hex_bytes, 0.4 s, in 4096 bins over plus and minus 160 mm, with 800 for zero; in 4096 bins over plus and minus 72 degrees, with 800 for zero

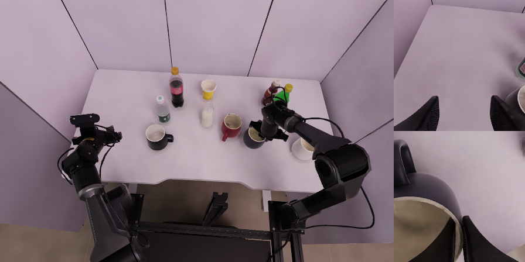R 295 805 388, 17 98 5, 85 -12 -52, 5. L -303 682 352, -11 66 74, 99 1 14, 49. Camera 925, 2 89 46, 100 -2 0

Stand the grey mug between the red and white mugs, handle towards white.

6F27EE8267AD76ABA1FFF8008008008008008007F4
